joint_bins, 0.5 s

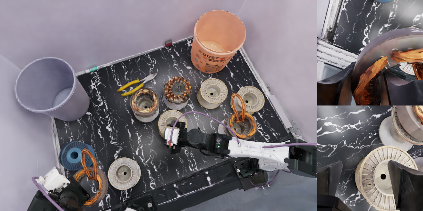R joints 57 87 49 11 2 -15, 254 55 142, 51 73 -45, 86 -45 25, 74. L joints 47 65 76 -78 10 22, 147 444 225, 39 17 -90, 40 -92 0, 35. Camera 122 145 1045, 29 -11 -95, -33 -94 0

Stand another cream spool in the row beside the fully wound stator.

114 129 139 104 114 145 216 128 128 128 128 128 128 0
